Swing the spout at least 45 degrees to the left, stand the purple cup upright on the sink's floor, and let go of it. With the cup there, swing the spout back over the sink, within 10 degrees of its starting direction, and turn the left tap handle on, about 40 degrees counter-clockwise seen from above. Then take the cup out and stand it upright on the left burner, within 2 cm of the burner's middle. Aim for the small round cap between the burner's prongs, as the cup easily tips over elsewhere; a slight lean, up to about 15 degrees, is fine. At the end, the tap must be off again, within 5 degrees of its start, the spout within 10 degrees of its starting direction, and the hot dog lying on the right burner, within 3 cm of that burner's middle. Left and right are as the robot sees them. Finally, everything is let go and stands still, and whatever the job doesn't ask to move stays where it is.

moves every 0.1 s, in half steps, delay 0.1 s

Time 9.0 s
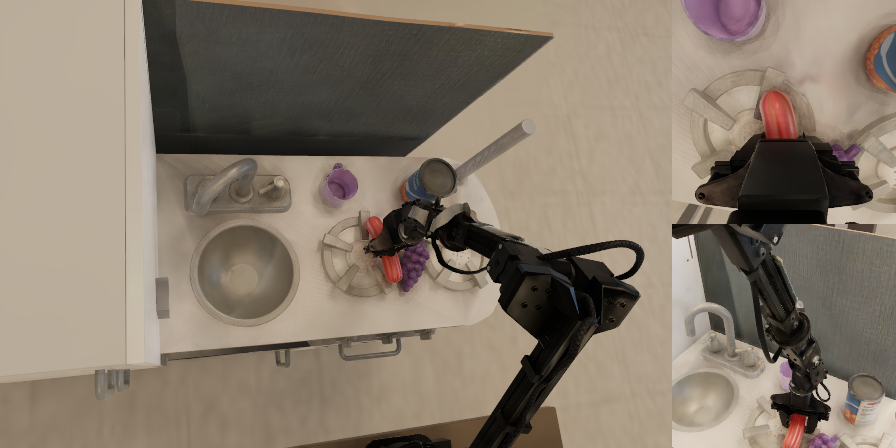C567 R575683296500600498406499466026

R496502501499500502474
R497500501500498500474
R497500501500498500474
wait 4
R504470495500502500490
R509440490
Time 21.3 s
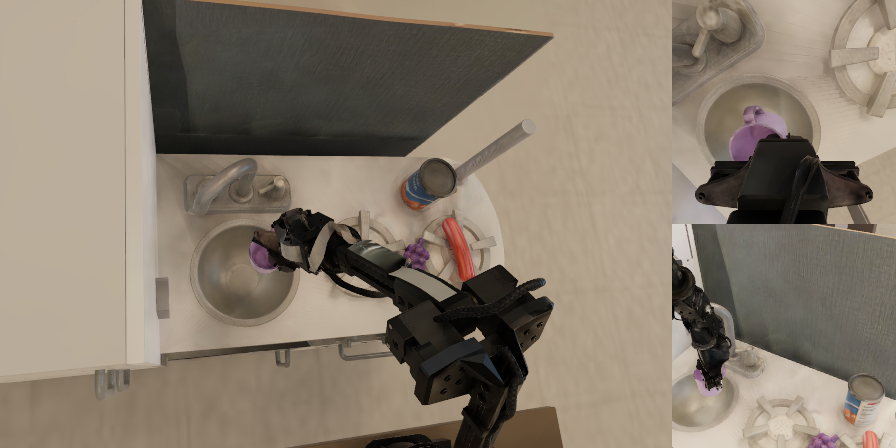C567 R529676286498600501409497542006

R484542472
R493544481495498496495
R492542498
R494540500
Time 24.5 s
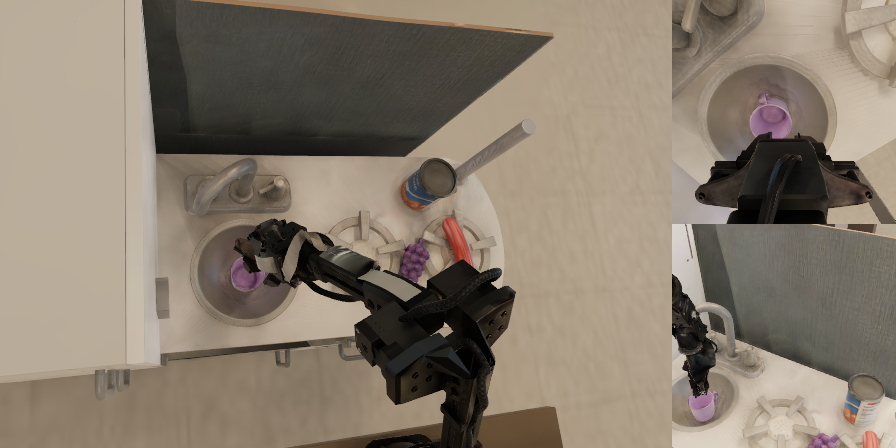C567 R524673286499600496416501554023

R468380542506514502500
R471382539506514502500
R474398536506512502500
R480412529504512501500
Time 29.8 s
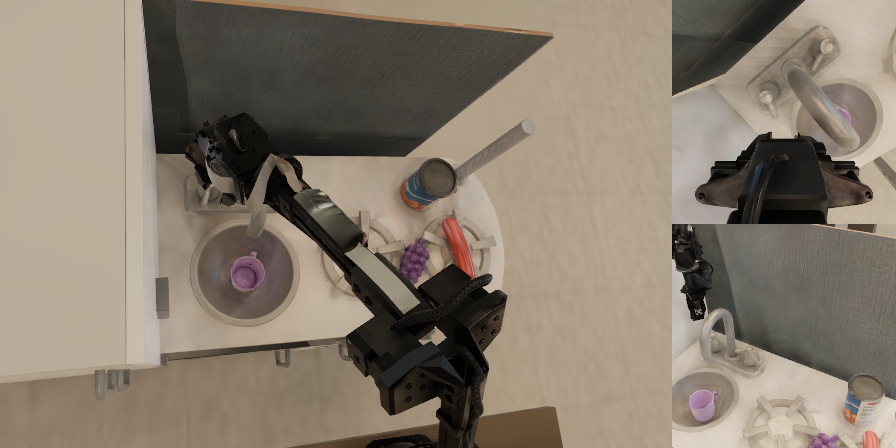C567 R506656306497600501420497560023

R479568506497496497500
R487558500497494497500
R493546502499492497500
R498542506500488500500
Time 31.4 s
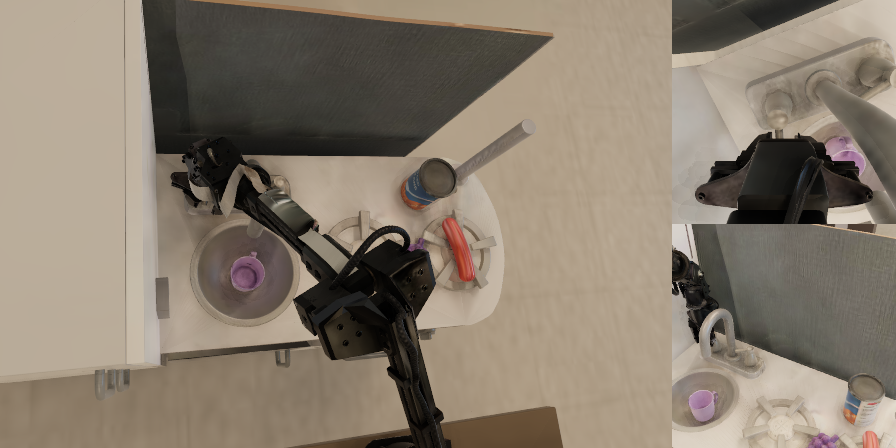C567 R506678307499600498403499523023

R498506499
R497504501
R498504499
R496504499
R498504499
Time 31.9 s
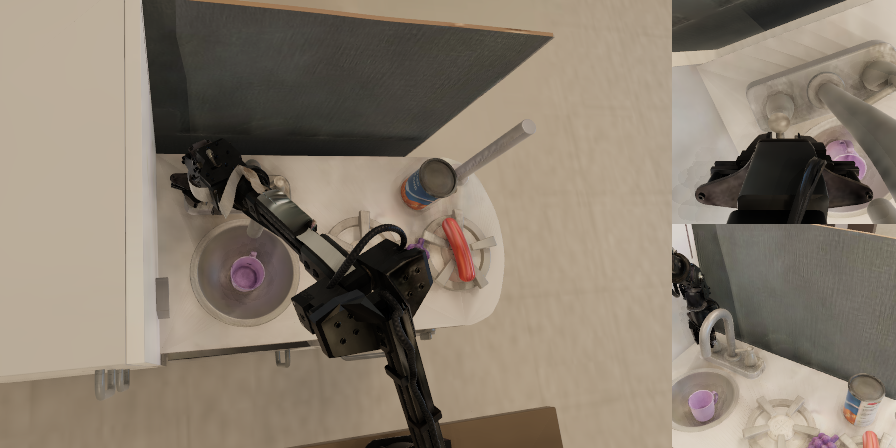C567 R506678307499600498403499522023

hold
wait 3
R505496497505488497500
R512494495510478495500
R509492497508486496500
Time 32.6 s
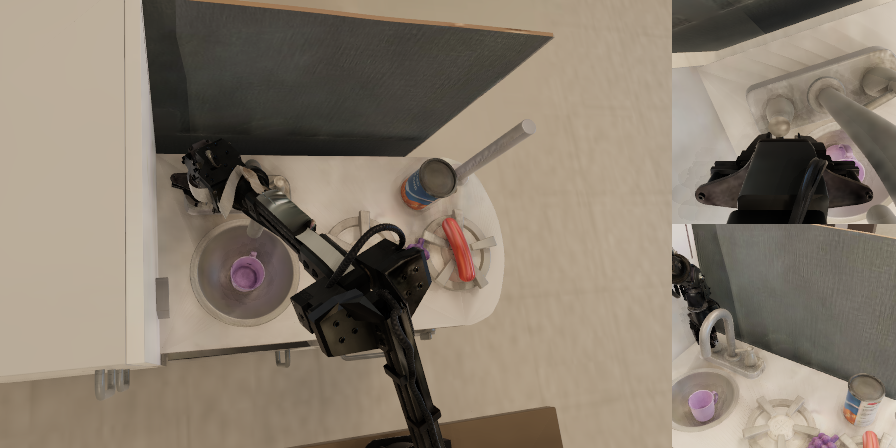C567 R507680307501600501401501516023

R509492499507486498500
R511492499512480495500
R509494497509486497500
R511494497508486496500
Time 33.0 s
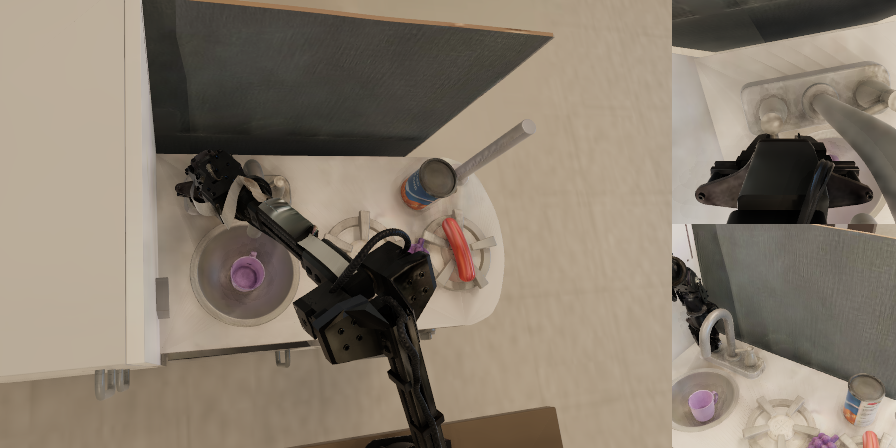C567 R509679307503600507400503506023

R513494500510480495500
R513496500508484496500
R505494497503494499500
R503494499
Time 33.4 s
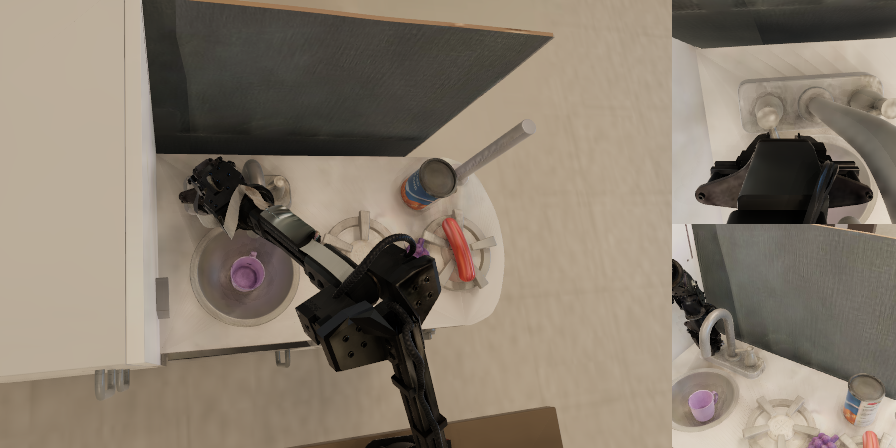C567 R511679307505599512400505496023

R502496501
R503496499
R503494499
R502494501
R500496500
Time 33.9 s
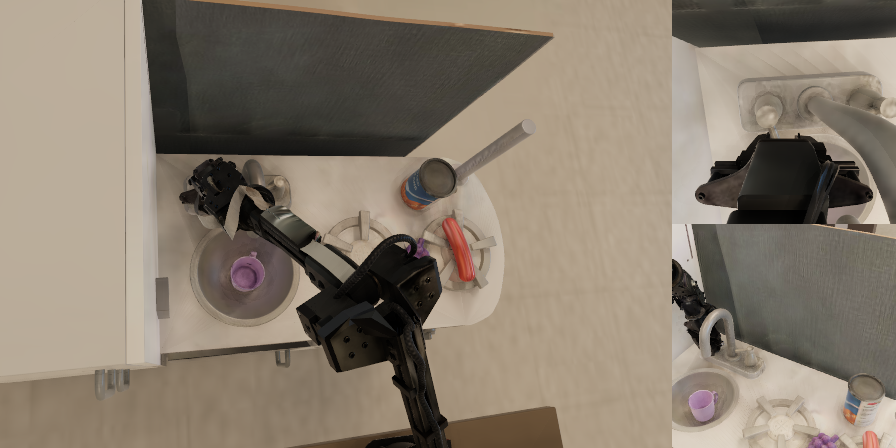C567 R511679307505599512400505496023

hold
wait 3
R505498504
R513500506
R515500507
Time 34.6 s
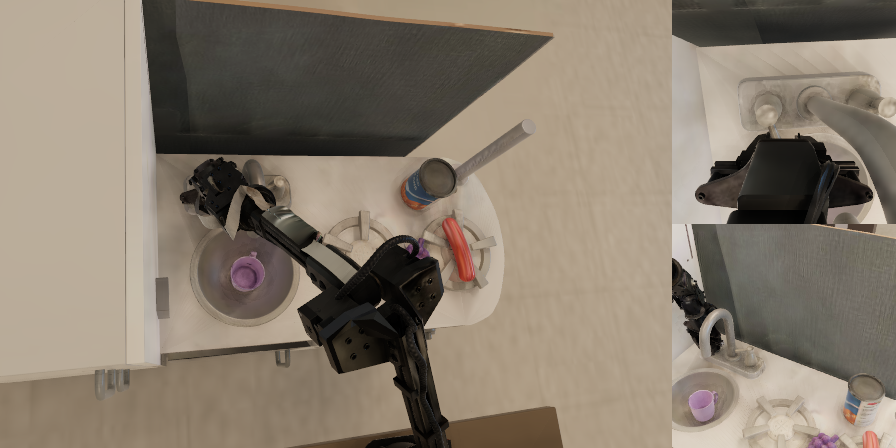C567 R511679307505599512400505495023

R511498506
R507500504
R505500504
R505500504
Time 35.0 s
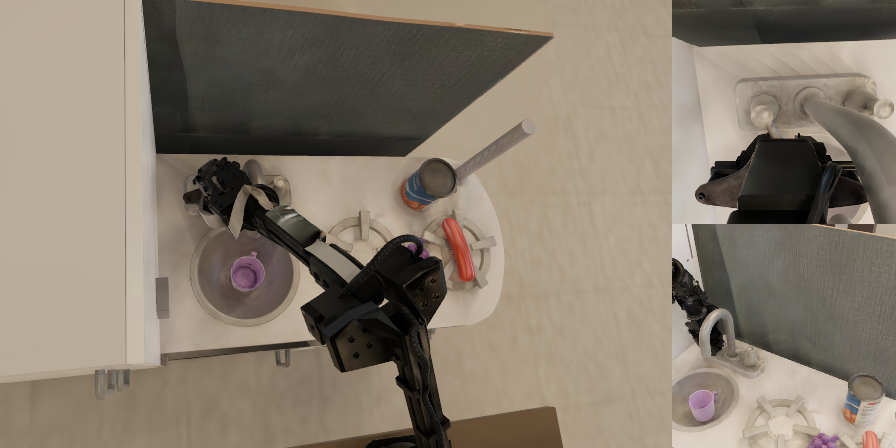C567 R512679307505599512400505495023

R505500504
R506500502
R505500504
R505498504
R503500503
hold
R490502499495510503500
R480506496492518506500
R483508495492516506500
R478506495491516503492
R476508490489518503492
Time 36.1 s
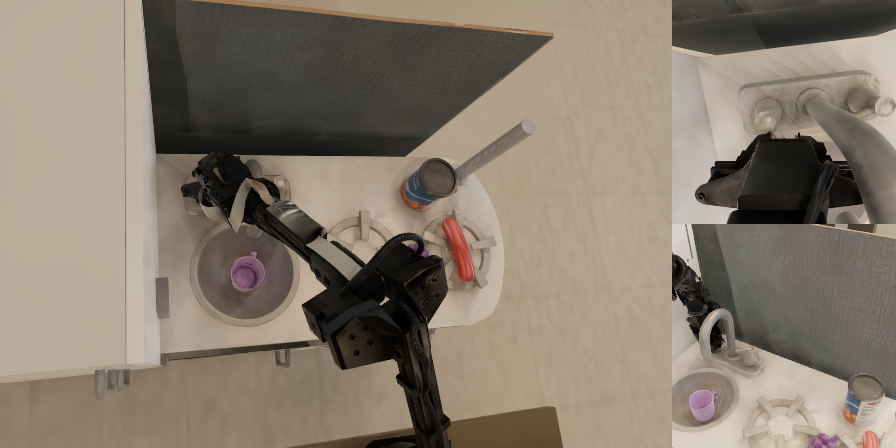C567 R510678308502600508400502506020

R476508490490516505495
R475508492492514506494
R475508492490516505495
R473506492490516505500
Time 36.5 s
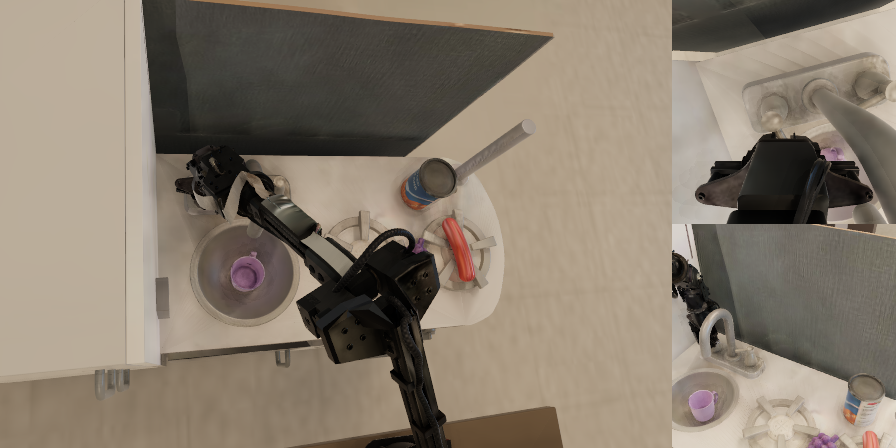C567 R507678307500600502402499518013

R479506493495508503500
R486506491496502501488
R488508490496500499488
R493506489498500499492
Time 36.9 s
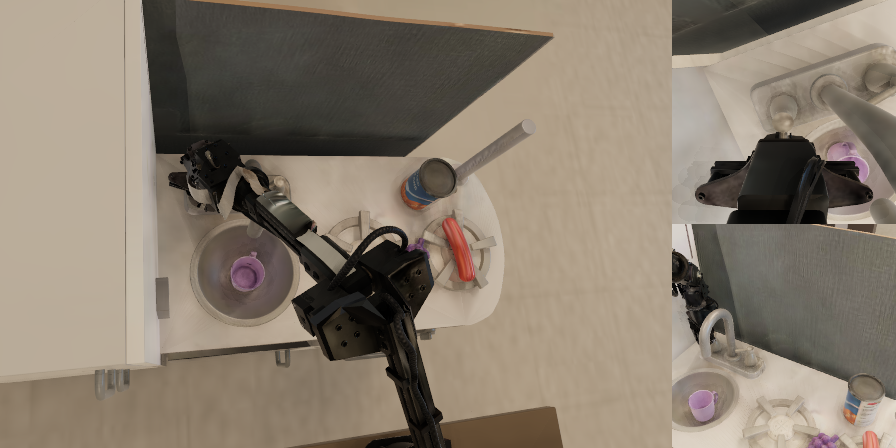C567 R505678308498600501403498522008

R493506489496500499493
R495508490496500499493
R495506490
R497506491
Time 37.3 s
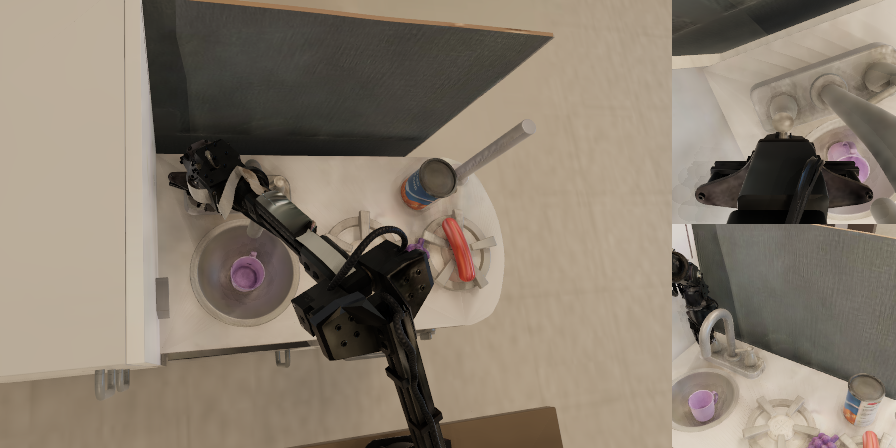C567 R505678308498600501403498523008

R496506492
R497504495
R499504497
R499504497
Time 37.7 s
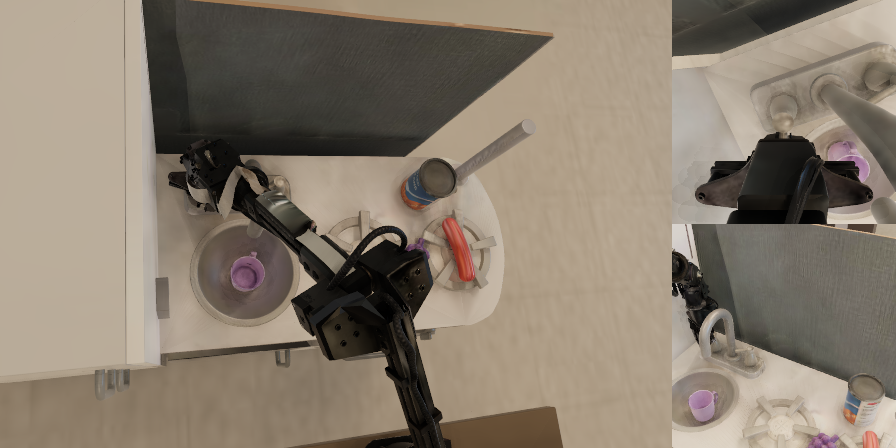C567 R505678308498600500403498523008

hold
hold
R499502497500498500515
R499502497500498500516
R500502500500500500512
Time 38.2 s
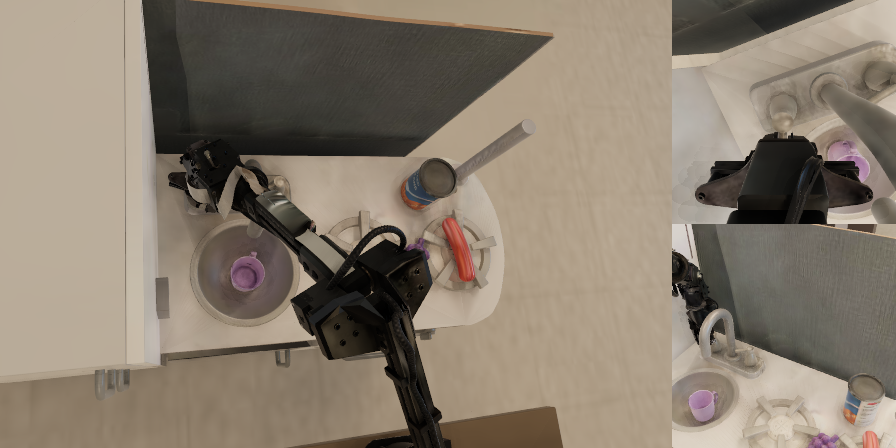C567 R505679307499600499403499523021

R497492503
R498492506
R497492503
R499492504
R498476499502508501500
R499458496502516501500
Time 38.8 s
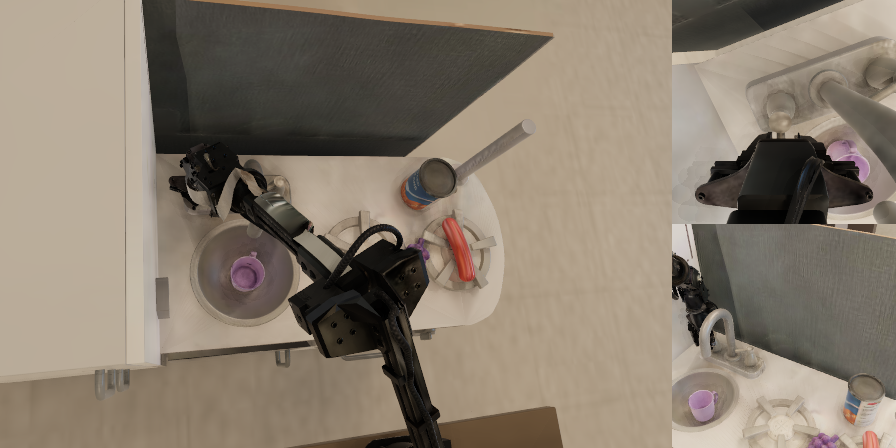C567 R505679307499600499403499526022

R496456499502526501500
R494470498502534501500
R497482495500536500500
R498484493500536500500
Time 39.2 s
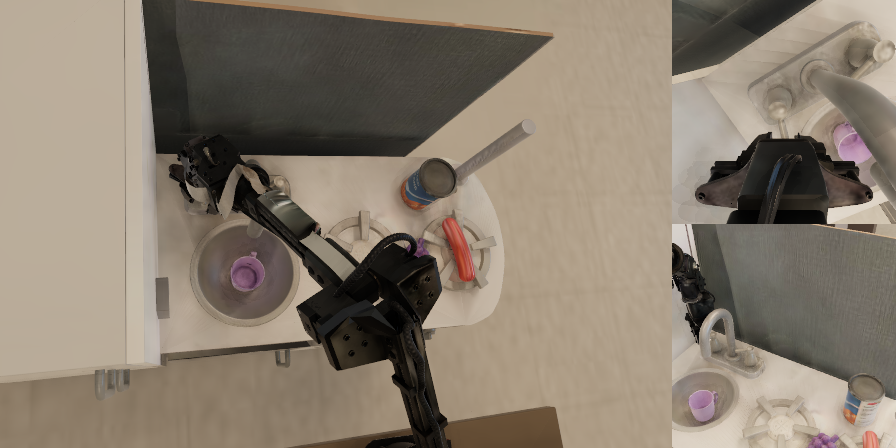C567 R504673306498600500412498548022

R498486485500526500500
R499490477500516500500
R506496456502508501500
R509502438
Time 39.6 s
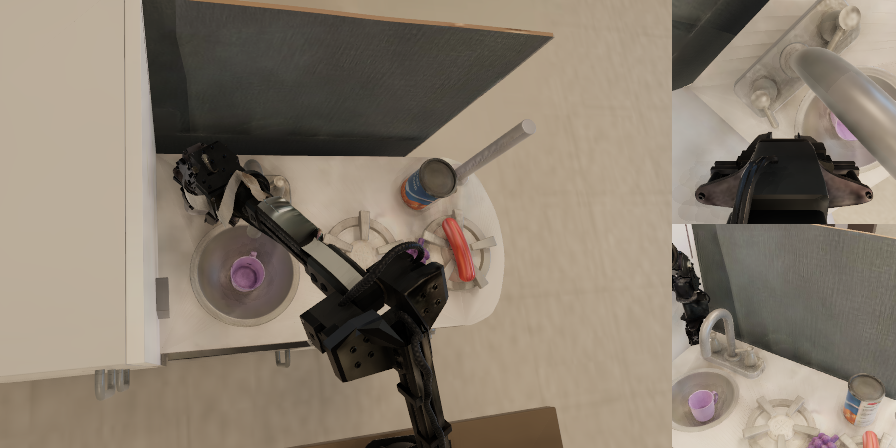C567 R505672301499600499420500560022

R511504432
R521508440
R532512445
R540516447501498503500
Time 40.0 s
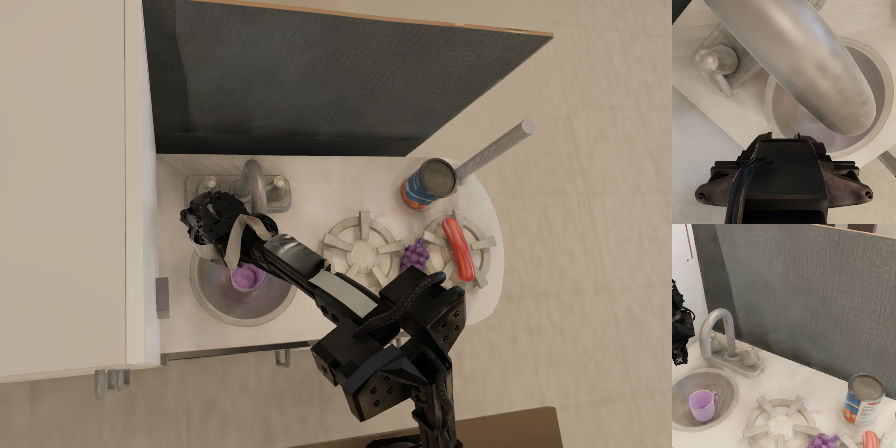C567 R510675287499600499420500560022

R522508469
R531514489503498503500
R545524497505496506500
R554530494
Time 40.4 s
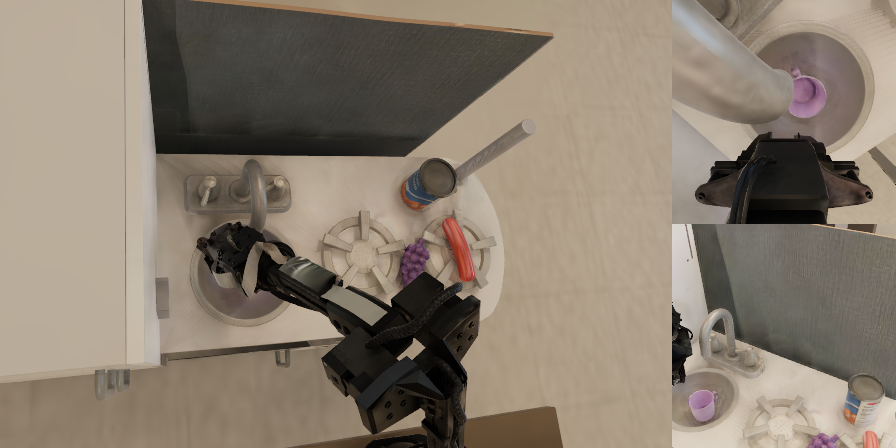C567 R515679282497600500418497557022

R554528500502504501500
R534516500
R525520500
R520526502
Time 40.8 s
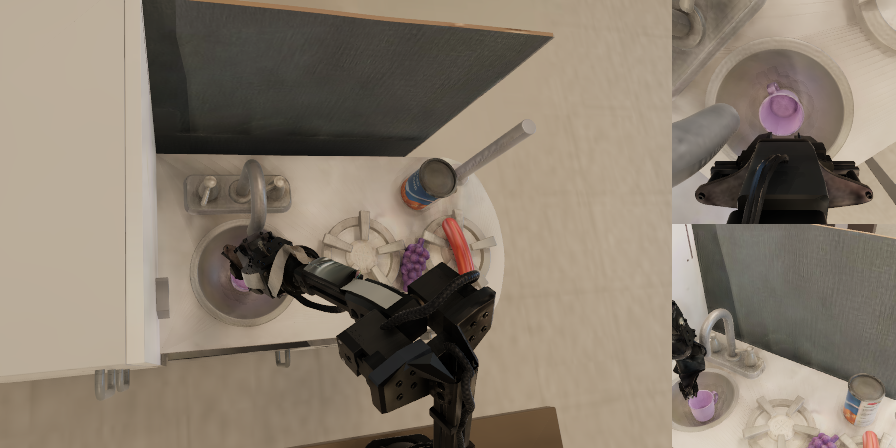C567 R522682282495600502418495557022

R521528498
R521522500500500500500
R517518499
R515516500
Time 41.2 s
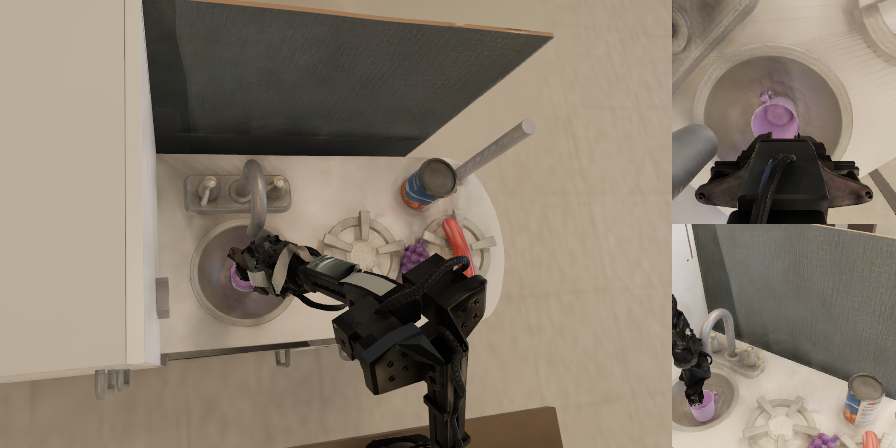C567 R524686283495600502418495557022

R515518498
R515516500
R512514502
R511510499
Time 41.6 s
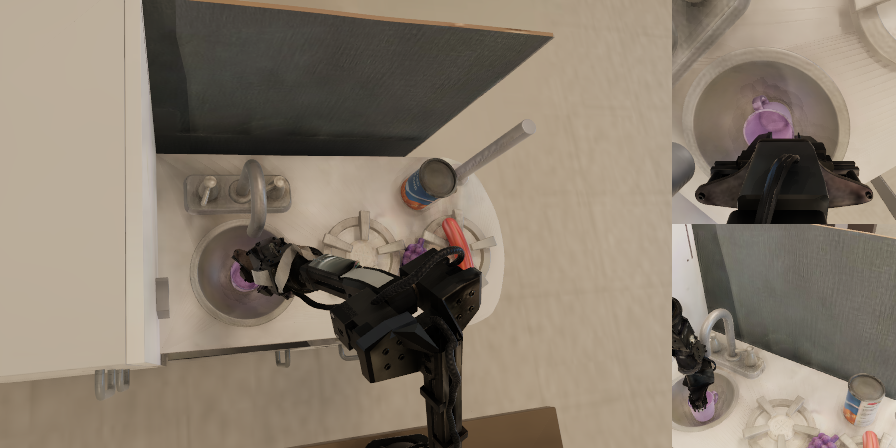C567 R526688282495600502418495557022

R508506501
R506504500
R506504500
R506504500
R506504500
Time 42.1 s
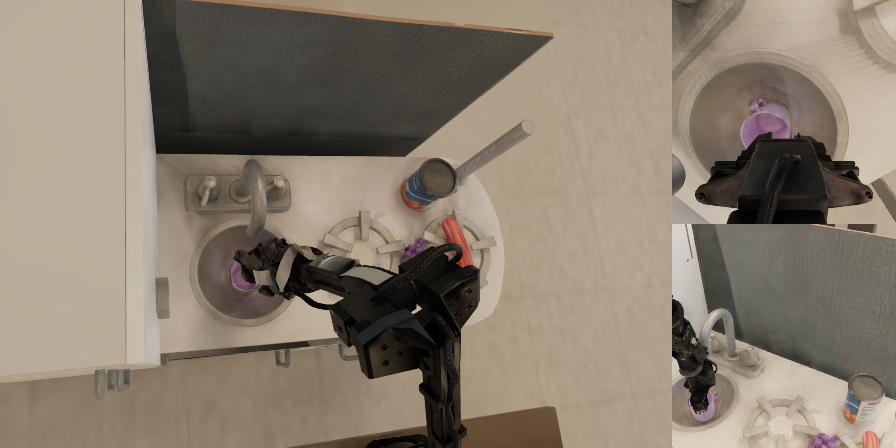C567 R526689282495600502418495557022

R504502501
hold
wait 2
R497510503
R496516507
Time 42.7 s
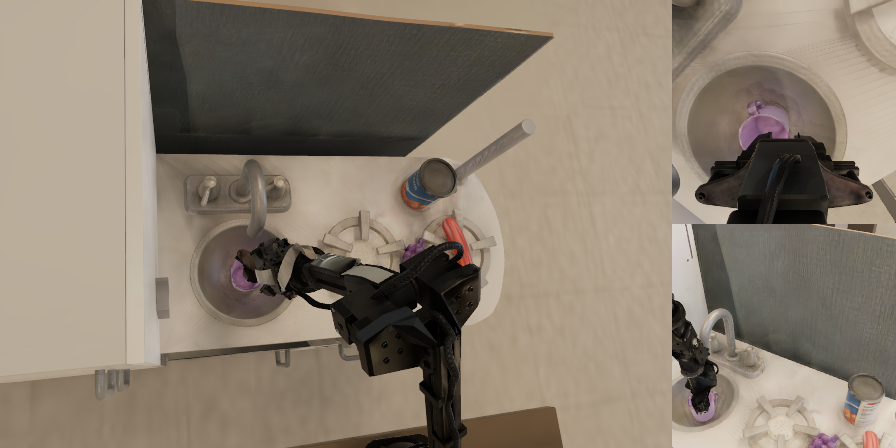C567 R527690282496600502418495557022

R493518508
R493510510
R496510507
R496512505
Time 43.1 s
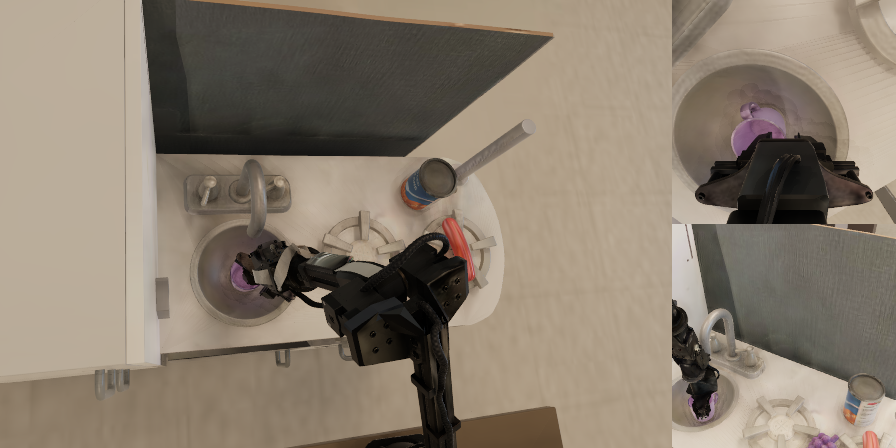C567 R527693282496600500418497557022

R496514505
R496514505
R497510503
R496504505499500502477
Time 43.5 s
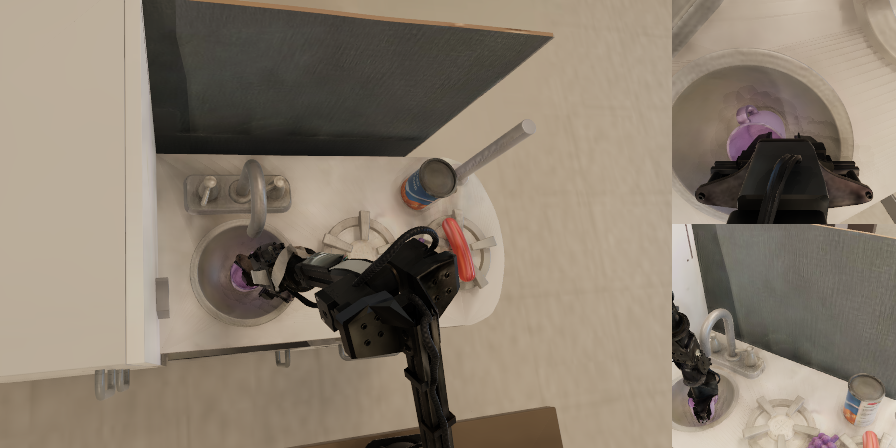C567 R527695282497600500418497557022

R494500506501500503477
R496500507502500501491
R496500505502500501494
R496500505502500501494
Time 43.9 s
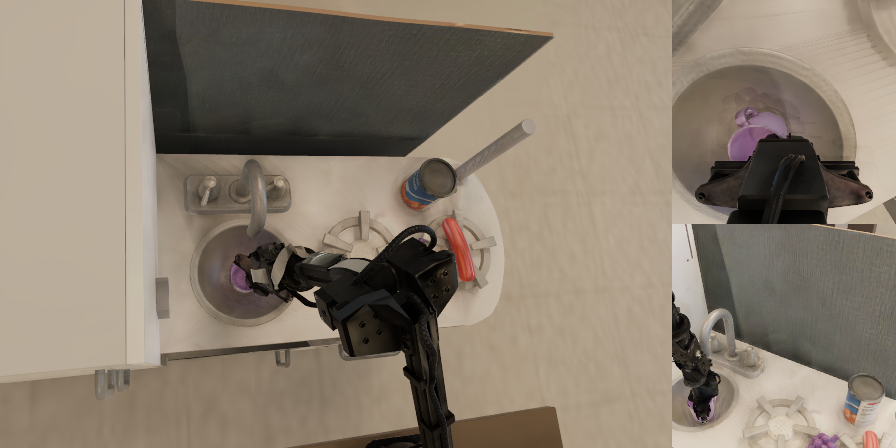C567 R527695282496600500418496557007

R497500503500500500494
hold
hold
hold
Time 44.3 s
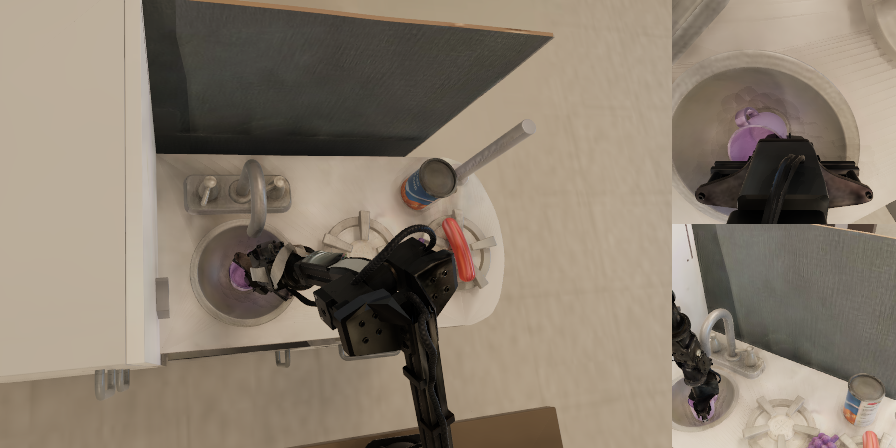C567 R526695283495600501418496557007

hold
R506466495500490500494
R511432491502482501494
R515402492501474503494
R518388495501468504494
R540404506505468506494
